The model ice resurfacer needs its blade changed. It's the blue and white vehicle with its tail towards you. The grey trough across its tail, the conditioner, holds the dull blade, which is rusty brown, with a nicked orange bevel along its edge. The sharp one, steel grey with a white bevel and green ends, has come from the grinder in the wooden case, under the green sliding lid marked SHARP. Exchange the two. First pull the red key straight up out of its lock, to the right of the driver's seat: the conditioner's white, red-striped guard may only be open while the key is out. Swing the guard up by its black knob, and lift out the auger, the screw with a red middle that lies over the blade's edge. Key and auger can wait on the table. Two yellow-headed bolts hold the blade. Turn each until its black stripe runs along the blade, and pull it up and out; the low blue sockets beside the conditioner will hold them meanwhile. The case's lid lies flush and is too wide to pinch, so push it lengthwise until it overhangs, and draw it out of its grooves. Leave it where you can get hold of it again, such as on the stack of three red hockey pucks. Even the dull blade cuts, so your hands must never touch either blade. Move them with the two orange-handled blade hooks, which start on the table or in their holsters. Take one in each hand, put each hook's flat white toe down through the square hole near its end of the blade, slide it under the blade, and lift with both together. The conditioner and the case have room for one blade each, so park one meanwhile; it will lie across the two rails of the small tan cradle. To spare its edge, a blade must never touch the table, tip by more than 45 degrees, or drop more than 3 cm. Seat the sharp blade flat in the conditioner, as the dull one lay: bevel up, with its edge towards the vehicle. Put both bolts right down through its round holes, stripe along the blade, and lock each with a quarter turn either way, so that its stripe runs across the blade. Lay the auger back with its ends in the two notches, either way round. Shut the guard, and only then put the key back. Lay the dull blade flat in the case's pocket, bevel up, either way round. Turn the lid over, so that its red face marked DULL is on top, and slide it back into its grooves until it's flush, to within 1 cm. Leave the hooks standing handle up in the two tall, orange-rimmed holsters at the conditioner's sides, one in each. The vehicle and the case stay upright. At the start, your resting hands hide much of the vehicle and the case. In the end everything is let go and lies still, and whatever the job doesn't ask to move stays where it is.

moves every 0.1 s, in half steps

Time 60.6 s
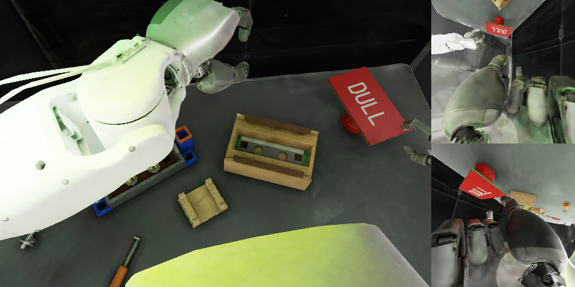C563 R601661332468573560526568431036e639603223 L509595333542580542497455589030e413583249

L476490510501494504500e493470491
L487494506e497482493
L495496503e498494498
hold
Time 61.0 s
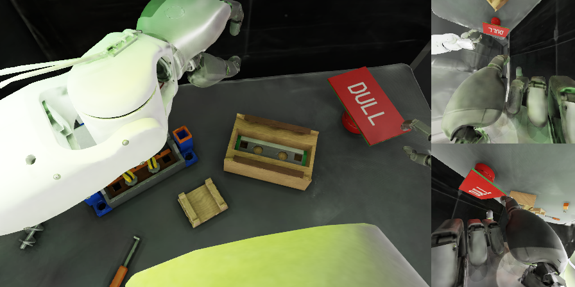C563 R601661332468573560526568431036e639603223 L506593334539581544496454589030e412578248

hold
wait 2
L502508498498500500500e502500502
L513530496492502501500e507498507
L526556492481504503500e516494515
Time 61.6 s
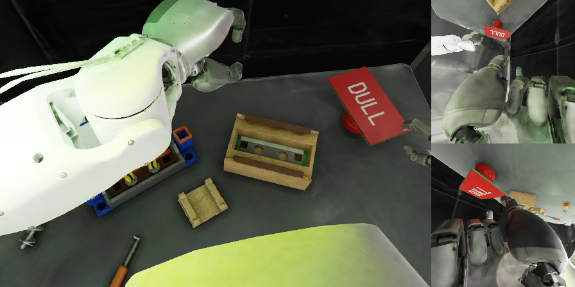C563 R601661332468573560526568431036e639603223 L507598334539583539497459591030e413578249

L533580487475504504500e523488522
L536604482469502505500e530486527
L533620475464500508500e537484531
L523632469462500512500e543480532
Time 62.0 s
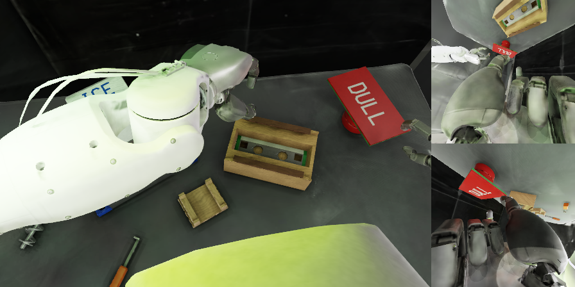C563 R601661332468573560526568431036e639603223 L514623329535592516499483599030e420575255

L510642467461496518500e549476533
L492642466462490520500e554476531
L471636469464486522500e556474530
L448626473467482527500e558472526
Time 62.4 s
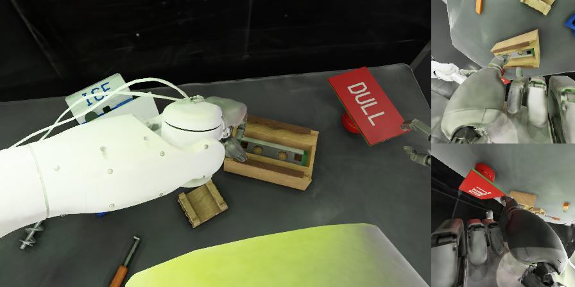C563 R601661332468573560526568431036e639603223 L509654321520598490490512599030e431570262

L430612480475480530500e561472522
L412594491481476531500e562472519
L400572501487474530500e558474514
L395550511493474531500e557476512
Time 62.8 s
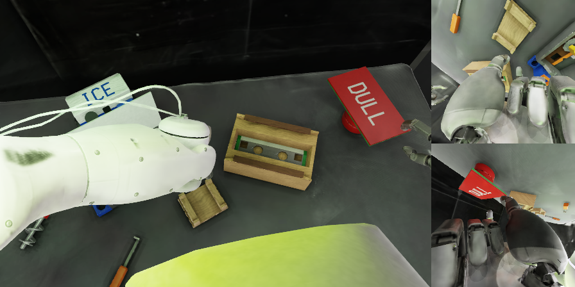C563 R601661332468573560526568431036e639603223 L489673320500598478468521592030e444564265

L397530519497476530500e554478507
L403512524502478527500e548480504
L412498526504480523500e540482503
L429490525505484519500e532486501
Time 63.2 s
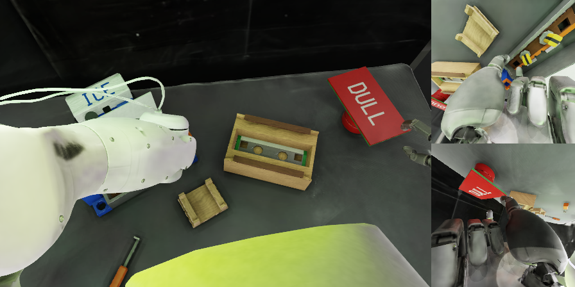C563 R601661332468573560526568431036e639603223 L470675324487596477451514586030e453560266

L450490520506488513500e524490500
L472492511505492507500e514494500
L489496504e506496499
hold
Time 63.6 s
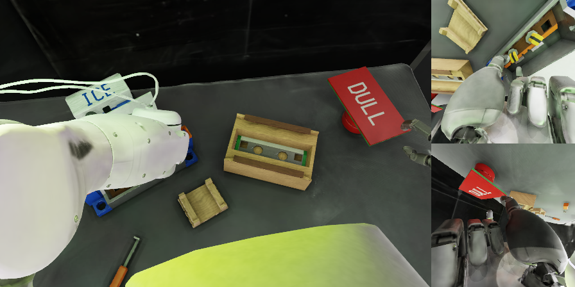C563 R601661332468573560526568431036e639603223 L463674326482596479445508583030e456559266

hold
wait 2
L500504502500512500500
L500510502500524500500
L500508500500516500500
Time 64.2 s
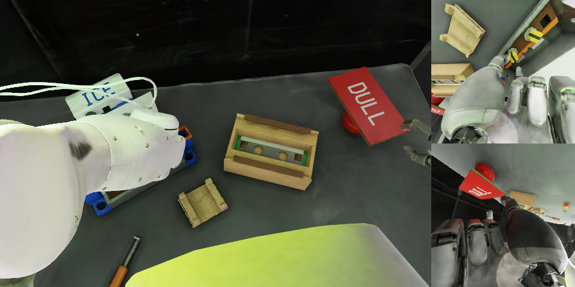C563 R601661332468573560526568431036e639603223 L463675327480596481453508588030e456559266

L500508498
L500510498
L498510498
L498510498
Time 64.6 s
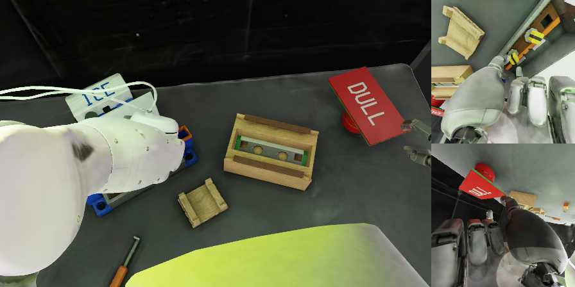C563 R601661332468573560526568431036e639603223 L463677326480596481454508589030e456560267

L500508500
L500508500
L498506498
L498506498
